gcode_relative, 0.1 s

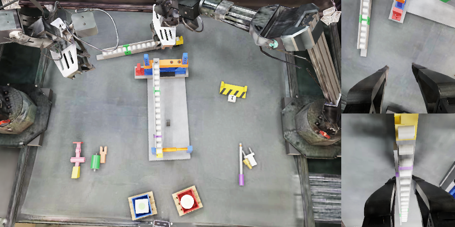R 275 45 28, -4 21 -98, -97 -24 -1, 21. L 119 214 173, 17 -38 -91, -90 -43 1, 35. Camera -209 -11 784, 29 0 -96, 3 -100 1

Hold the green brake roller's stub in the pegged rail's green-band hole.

T1 G91 G1 X-0.3 Y-0.3 Z7.0 A0.1 B-0.2 C0.0 S0.0
T2 G91 G1 X0.0 Y0.0 Z0.0 A0.0 B0.0 C0.0 S36.1
